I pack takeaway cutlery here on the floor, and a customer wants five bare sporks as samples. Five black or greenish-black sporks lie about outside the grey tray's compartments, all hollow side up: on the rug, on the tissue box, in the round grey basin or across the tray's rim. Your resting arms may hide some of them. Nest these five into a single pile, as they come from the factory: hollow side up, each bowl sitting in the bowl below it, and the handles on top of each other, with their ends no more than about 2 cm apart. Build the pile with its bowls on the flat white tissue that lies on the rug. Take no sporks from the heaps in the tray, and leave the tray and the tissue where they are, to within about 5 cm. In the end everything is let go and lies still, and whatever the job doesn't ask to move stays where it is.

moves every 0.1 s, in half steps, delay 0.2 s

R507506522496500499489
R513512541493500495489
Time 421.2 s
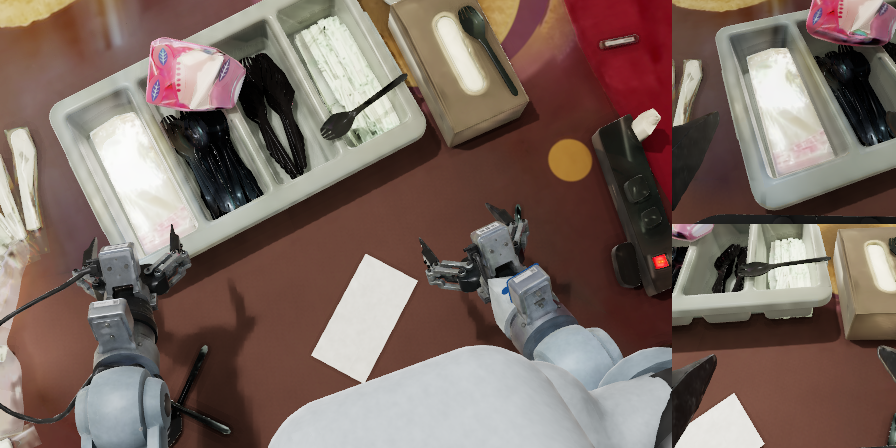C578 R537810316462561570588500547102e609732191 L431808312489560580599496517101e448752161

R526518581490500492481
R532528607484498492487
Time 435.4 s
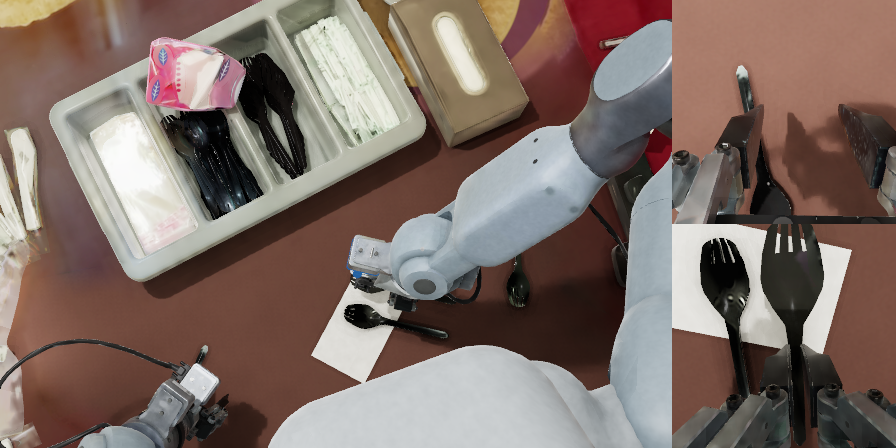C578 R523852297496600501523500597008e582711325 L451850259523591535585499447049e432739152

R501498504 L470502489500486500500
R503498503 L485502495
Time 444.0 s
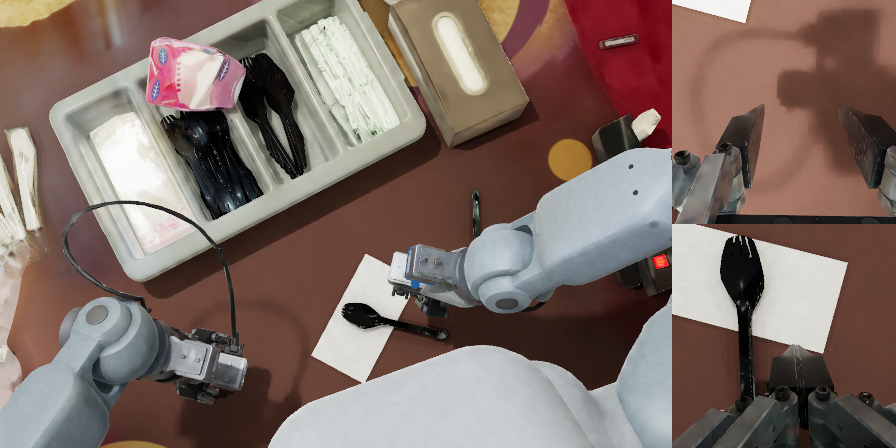C578 R526846295471596503514501599004e607708315 L463838262535593491478499402048e395734196

R567510557505402493524
R570512559505398493518e449450535
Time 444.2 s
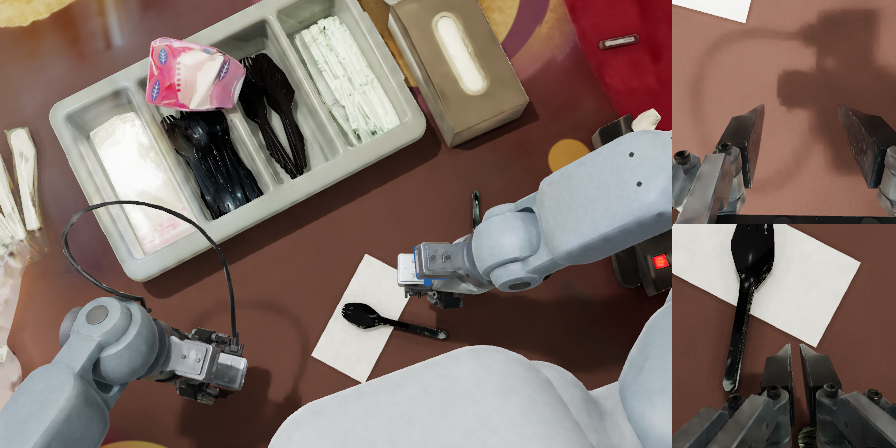C578 R530846297472596495487501599010e604703318 L463838262535593491478499402048e395734196

R570512559506396494527e447462530
R569512558506398494519
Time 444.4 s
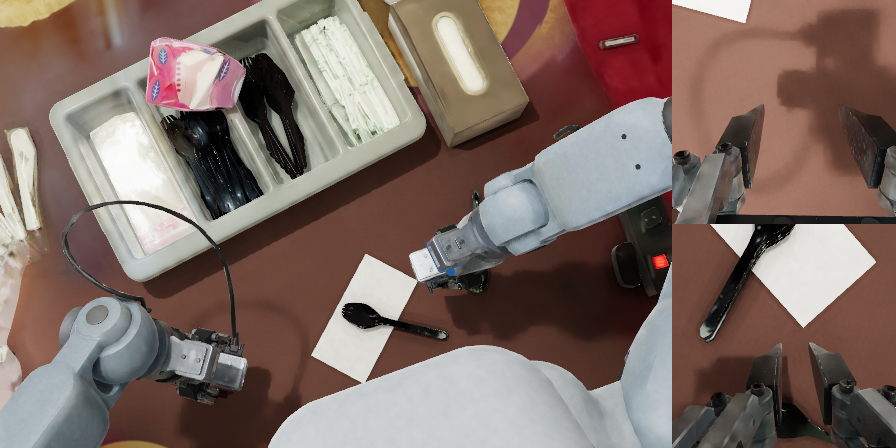C578 R536847301477596486451501587023e599697323 L463838262535593491478499402048e395734196

R564510552506400496516
R564508552508404496507
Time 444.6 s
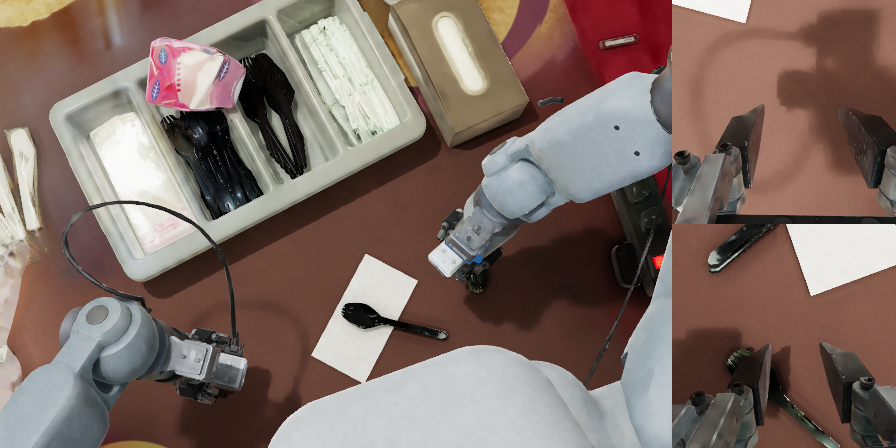C578 R543848306484597481422500563038e593693326 L464838262535593491478499402048e395734196

R552506540506428496500e464490511
R535504527503452497500e481496506
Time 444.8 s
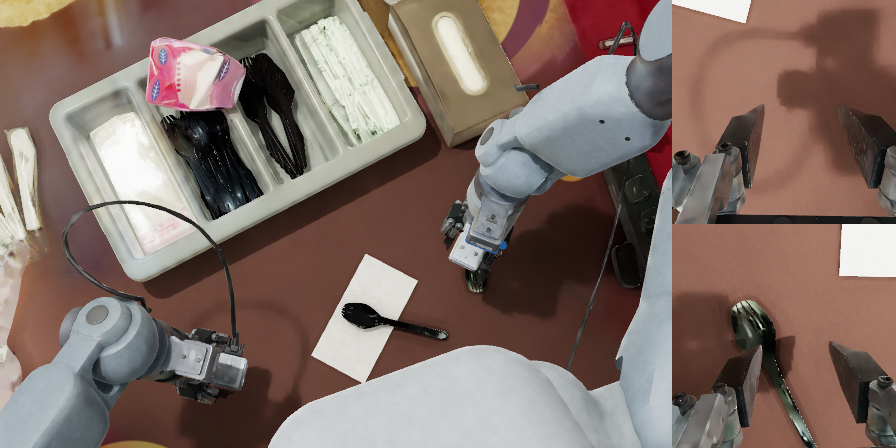C578 R548849310493597479405500531047e586691328 L464838262535593491478499402048e395734196

R514502514500478500500
R504502506500494500500
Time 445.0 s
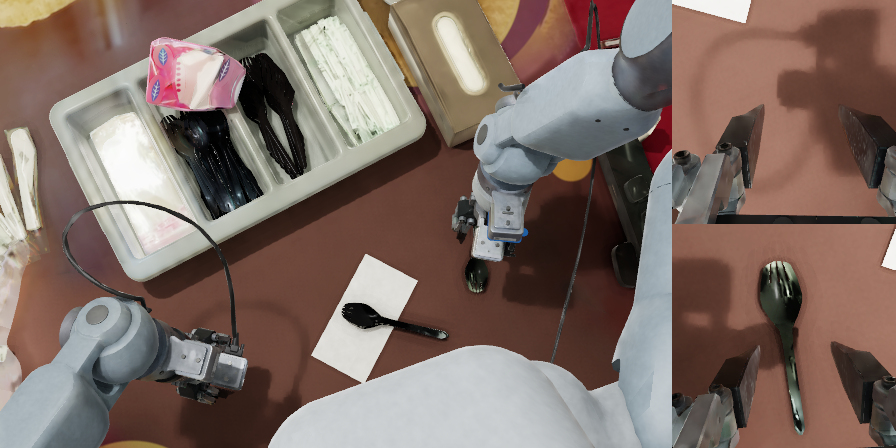C578 R553850314499598480400501508049e582690329 L464838262535593491478499402048e395734196

R501500503
hold
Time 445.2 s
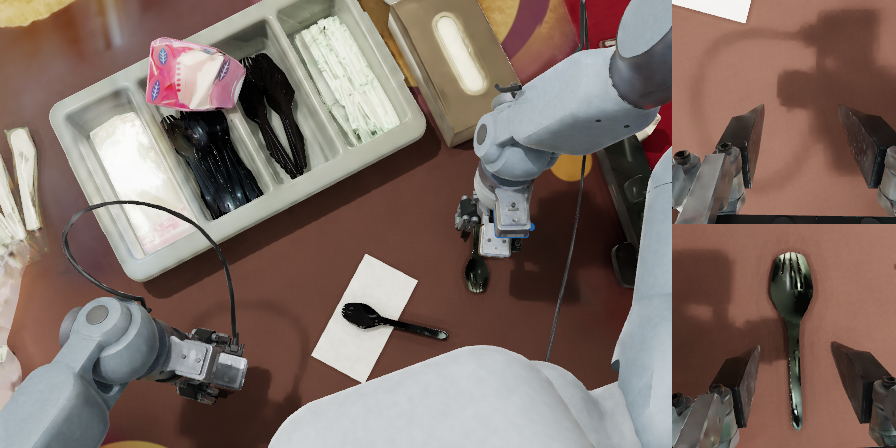C578 R554850315500598479400500502049e582690329 L464838262535593491478499402048e395734196

hold
hold
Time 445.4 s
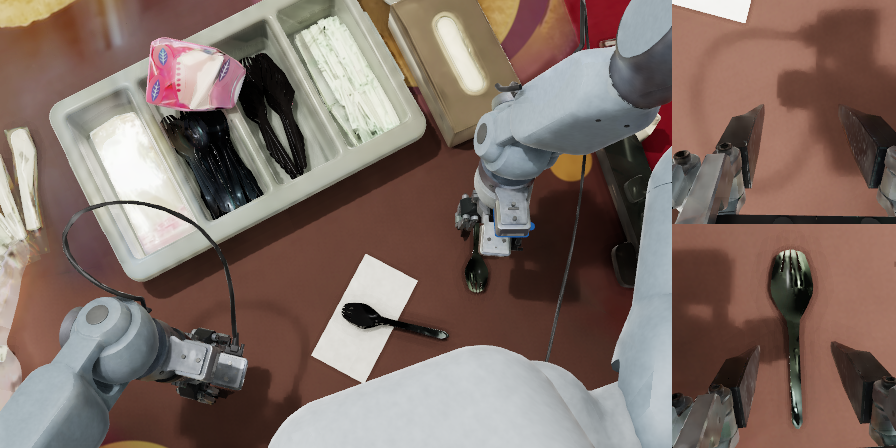C578 R554850315500598480400500502049e582690329 L464838262535593491478499402048e395734196

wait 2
R500522500500500500490
R500544500500502500490
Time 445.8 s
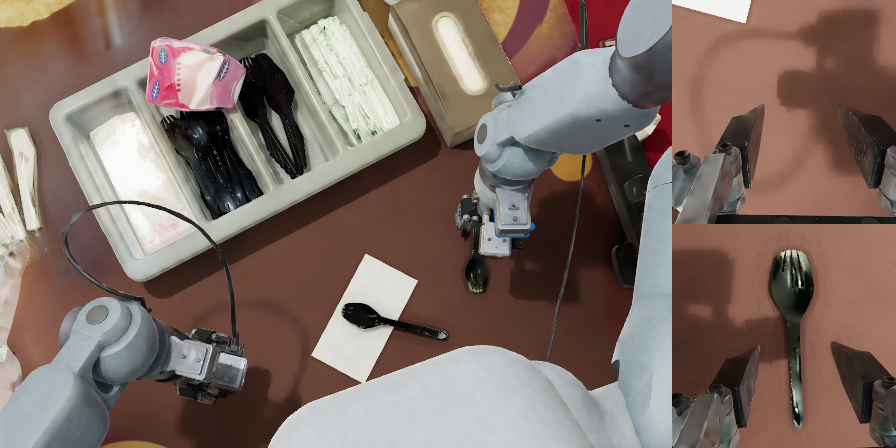C578 R554850315500598480400501502049e582690330 L464838262535593491478499402048e395734196

R500554500500502500482
R500552500500502500487
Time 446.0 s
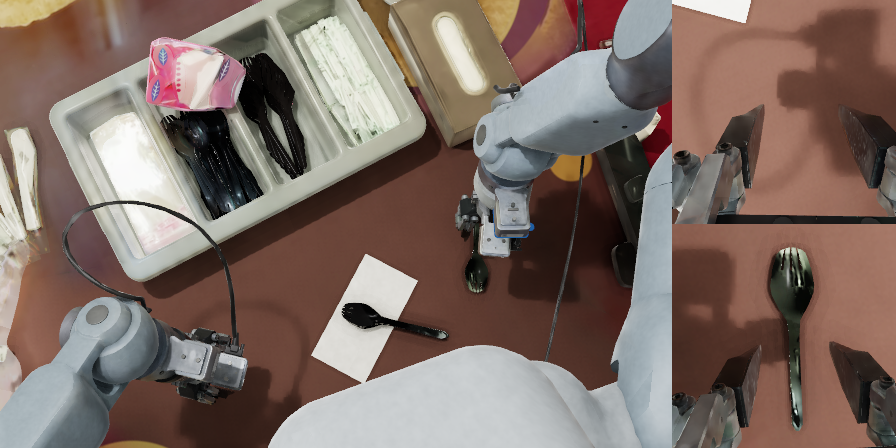C578 R554853315500598480400500502044e581692329 L464838262535593491478499402048e395734196

R499540502500502500489
R500528500500502500494
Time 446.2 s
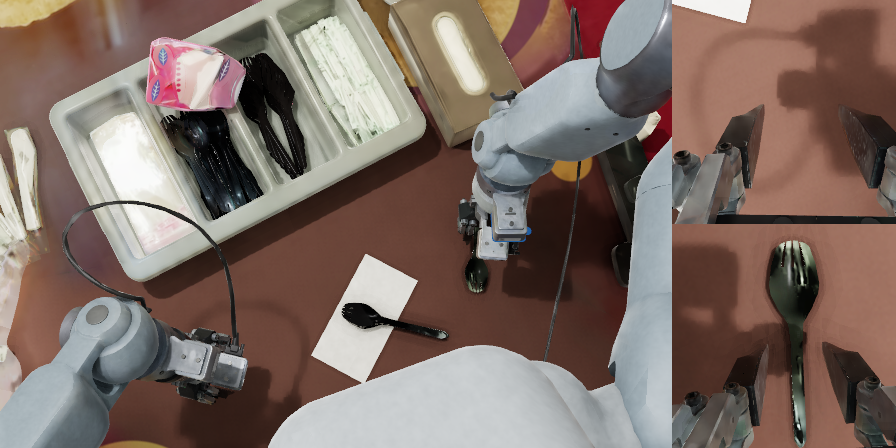C578 R555858315500598480400500502035e579696329 L464838262535593491478499402048e395734196

R497514501500502500495
R497506501
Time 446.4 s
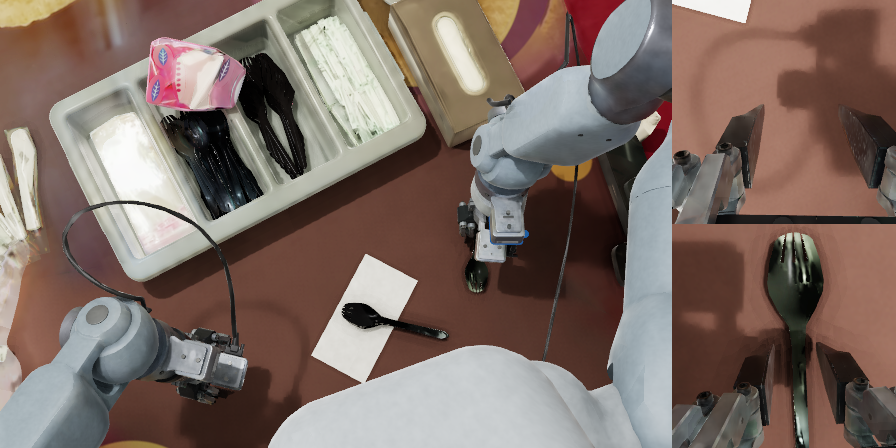C578 R555861315500598480400501503028e578700329 L464838262535593491478499402048e395734196

hold
hold
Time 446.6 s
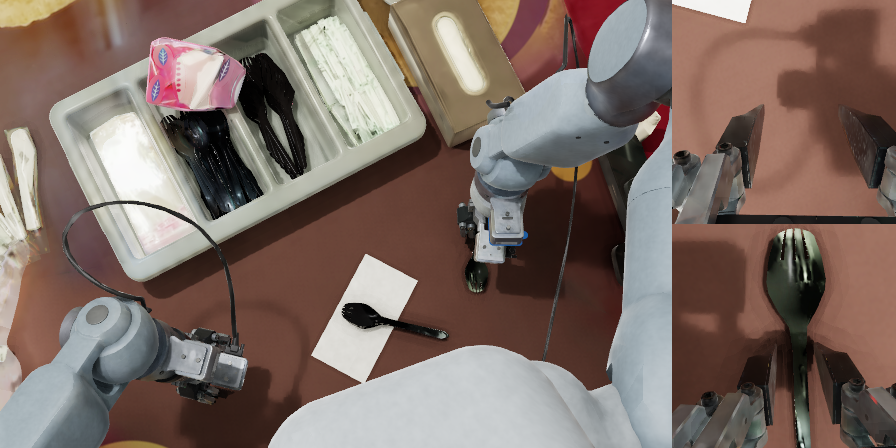C578 R555862315500598480400501503026e578701328 L464838262535593491478499402048e395734196

hold
hold
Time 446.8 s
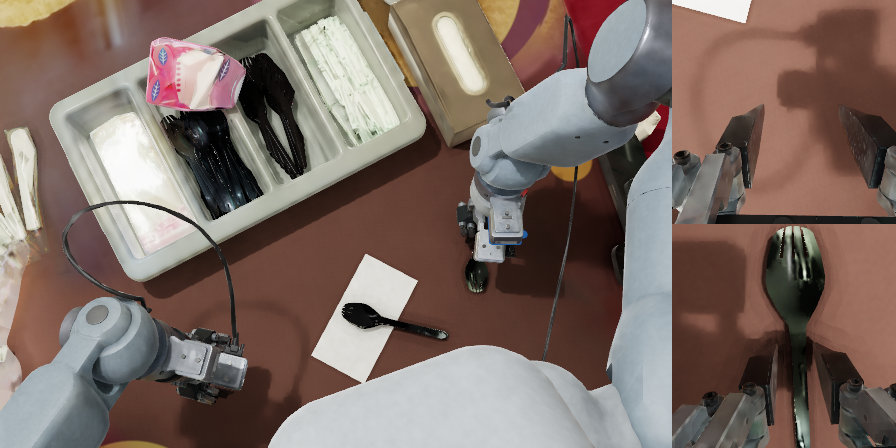C578 R555863315500598480400501503025e578701328 L464838262535593491478499402048e395734196

R498500499500500500475
R500500500500500500475
R500500500500500500484
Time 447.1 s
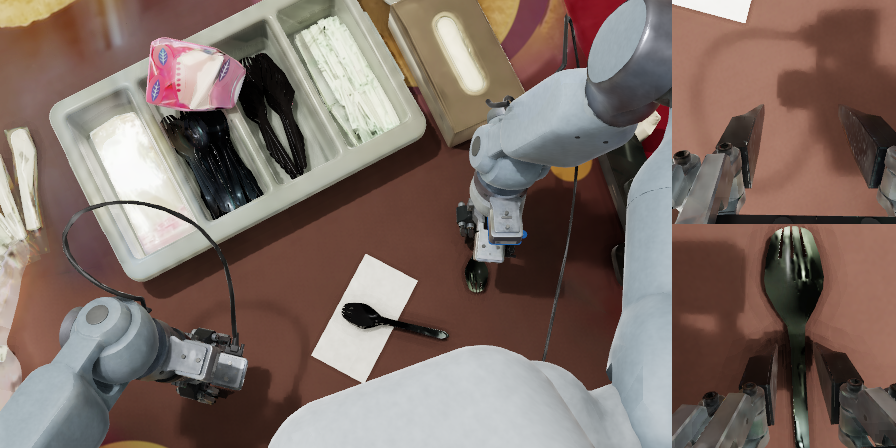C578 R554863315500598480400501503020e578701328 L464838262535593491478499402048e395734196

R500500500500500500492
R500500500500500500492
